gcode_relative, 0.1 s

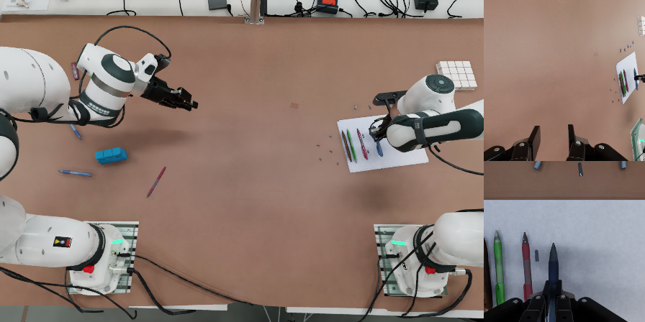R 383 -450 54, 0 0 -100, 12 -99 0, 10. L 455 227 158, -3 -72 -70, -16 -68 71, 36. Camera -38 56 1038, 32 0 -95, 0 -100 0

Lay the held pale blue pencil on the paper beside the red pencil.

T1 G91 G1 X0.2 Y0.3 Z-2.5 A0.0 B0.0 C0.0 S0.6
T2 G91 G1 X0.7 Y4.9 Z0.1 A0.7 B-0.1 C-0.1 S35.9
